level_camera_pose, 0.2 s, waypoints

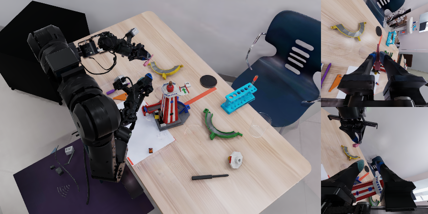R -45 861 741, 34 1 94, 55 -81 -19, 30. L -42 907 889, 81 57 15, 58 -72 -38, 7. Camera 1094, 1 82 57, 100 -1 0
R489715435534501594555419481030 L490727472581557515558428462007

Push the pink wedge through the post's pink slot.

R485716441535500594546413483030 L491722469586548517551418474000
